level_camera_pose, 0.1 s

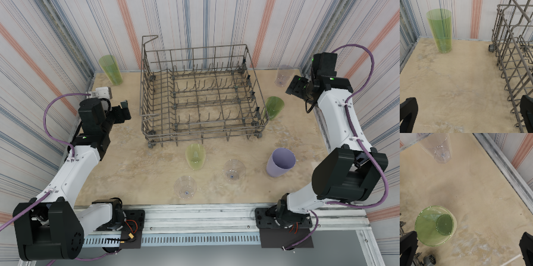R 387 625 523, 24 78 57, 87 9 -49, 91. L -329 638 487, -8 41 91, 99 -3 11, 91. Camera 845, -1 87 49, 100 1 0
R597656381524578557587509451091 L418660372492541591599497511091

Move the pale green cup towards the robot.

L419658370494542591600498507051
